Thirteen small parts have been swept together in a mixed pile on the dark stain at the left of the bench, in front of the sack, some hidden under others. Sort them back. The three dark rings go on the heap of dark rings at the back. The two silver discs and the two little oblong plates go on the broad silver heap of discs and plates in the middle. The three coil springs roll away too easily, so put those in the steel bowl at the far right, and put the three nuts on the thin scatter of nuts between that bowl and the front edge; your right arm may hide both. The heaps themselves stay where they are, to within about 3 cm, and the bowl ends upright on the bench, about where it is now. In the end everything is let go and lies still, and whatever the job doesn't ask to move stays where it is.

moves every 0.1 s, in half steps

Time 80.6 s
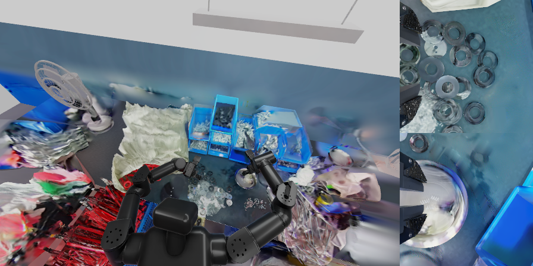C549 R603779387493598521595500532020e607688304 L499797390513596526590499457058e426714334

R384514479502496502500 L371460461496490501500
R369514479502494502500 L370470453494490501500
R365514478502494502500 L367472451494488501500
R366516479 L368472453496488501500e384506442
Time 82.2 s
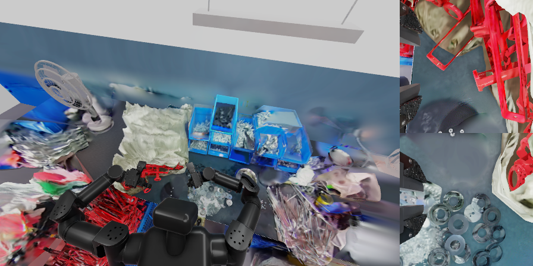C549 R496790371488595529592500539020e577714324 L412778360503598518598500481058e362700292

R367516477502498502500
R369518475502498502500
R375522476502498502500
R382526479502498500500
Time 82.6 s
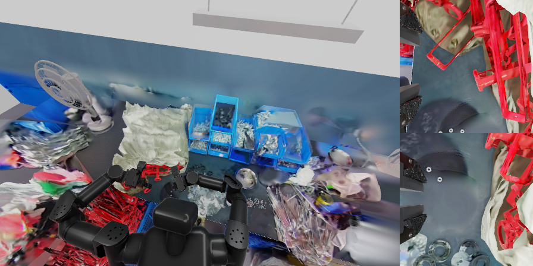C549 R469793367486594531591500541020e558720329 L412778359503598517598500481058e362700292

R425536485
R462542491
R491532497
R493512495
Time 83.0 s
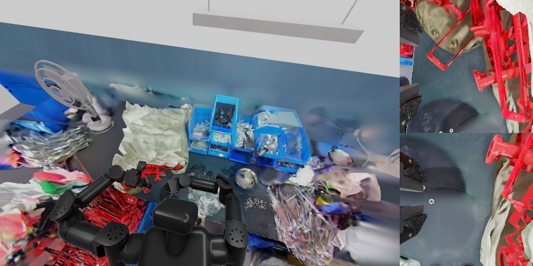C549 R461799365487594531591499541020e549723329 L412778359503598517598500481058e362700292

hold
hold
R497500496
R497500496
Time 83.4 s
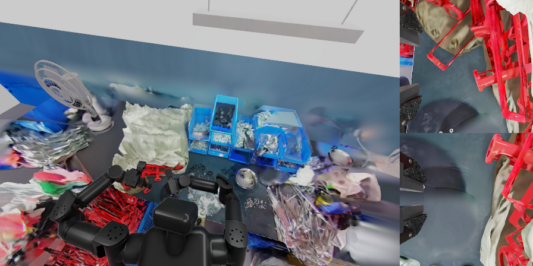C549 R461799365487594531591500541020e549723329 L412778359503598517598500481058e362700292

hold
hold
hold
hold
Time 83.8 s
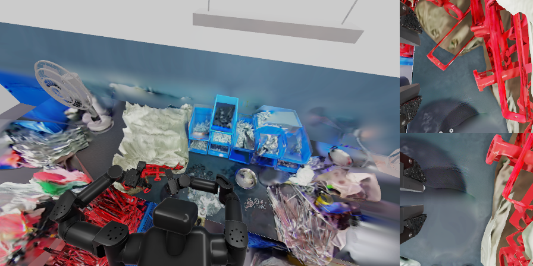C549 R461799365486594531591500541020e549722329 L412778359503598517598500481058e362700292

hold
R510498499498490498500
R522494497495482497500
R544488499493472491500
R556484498490462487500
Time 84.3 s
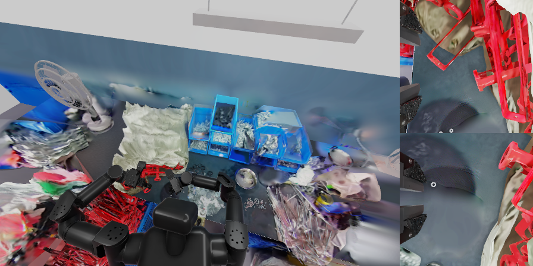C549 R466798362485596523583499556020e551718331 L412778359503598517598500481058e362700292

R568480498488456486500
R576480497486452486500
R569488500488454486500
R559494501490458485500
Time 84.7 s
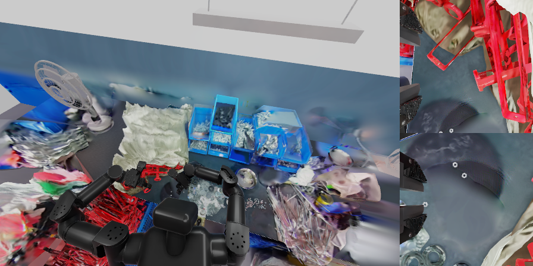C549 R479796361489599509559499581020e553708334 L412778359503598517598500481058e362700292

R536508499493474491500
R522520501495488497500
R512516498
R506506497e500490502
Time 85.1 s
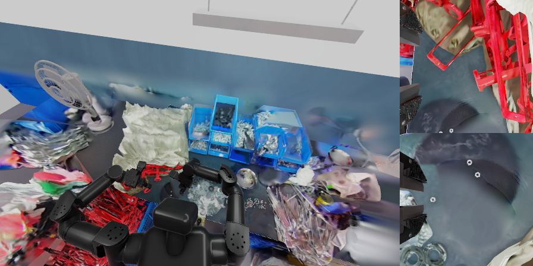C549 R483799360490599505551500586020e551707335 L412778359503598517598500481058e362700292

Re501486504
R505498505
hold
hold
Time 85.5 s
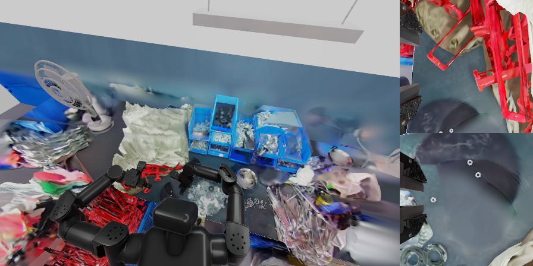C549 R483799360491599505551500586020e551705335 L412778359503598517598500481058e362700292

hold
hold
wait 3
R494518503500508500500
R491538505500516500500
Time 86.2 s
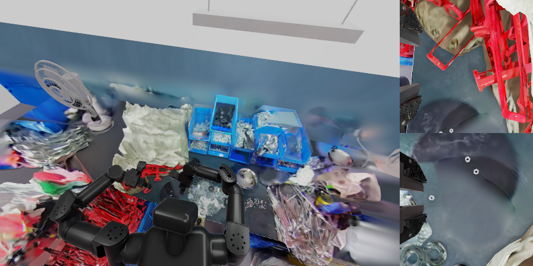C549 R483800362491599506554500584020e551706335 L412778359503598517598500481058e362700292

R490548501500512498500
R492546499500508498500
R494532499
R498522498
